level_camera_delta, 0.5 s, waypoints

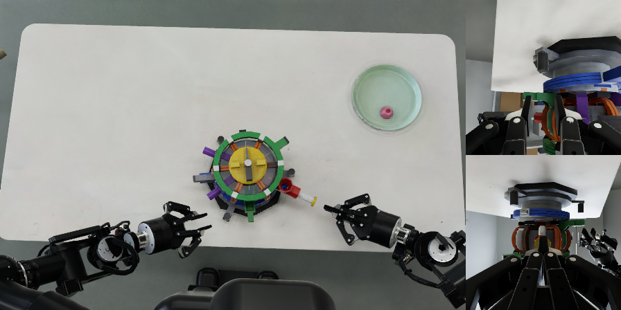R 231 1232 133, -83 42 38, -42 0 -91, 0. L -70 1249 104, 76 59 27, -34 0 94, 27. Camera 1358, 0 98 21, 100 0 0

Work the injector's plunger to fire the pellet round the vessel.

R492498505499501501500 L500500500500500500501
